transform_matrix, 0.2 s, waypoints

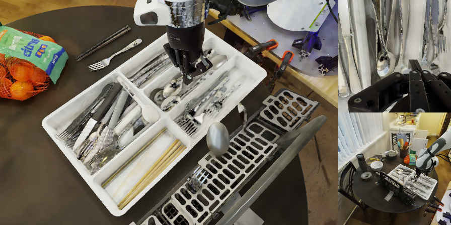R 415 -22 75, 1 18 -98, -3 98 18, 0. Camera 668 192 536, -31 -34 -89, -75 66 0
matrix: -0.999 -0.030 0.010 0.415 -0.028 0.983 0.180 -0.022 -0.015 0.180 -0.984 0.075; gripper: 0.000

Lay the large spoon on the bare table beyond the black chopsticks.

matrix: -1.000 -0.019 0.010 0.412 -0.016 0.983 0.183 -0.025 -0.013 0.183 -0.983 0.073; gripper: 0.014
